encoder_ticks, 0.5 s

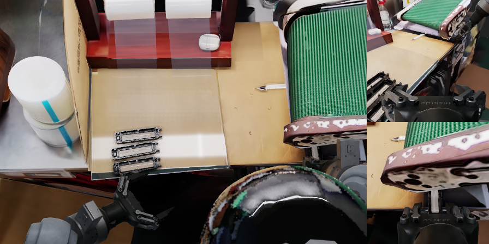R joints 18 4 -124 131 96 21 49, 240 -372 13, 49 -17 -86, -34 -94 -1, 52. L joints 88 -50 -16 -112 -9 10 49, 294 27 63, 21 -86 -47, -97 -24 0, 102. Camera 4 87 1161, 36 -15 -92, -37 -93 0
2249,2091,634,3536,3137,2286,2609,52,3046,1476,1863,777,1948,2159,2605,102

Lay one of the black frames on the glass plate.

2251,2087,634,3536,3136,2282,2607,0,3046,1476,1863,777,1948,2159,2605,102
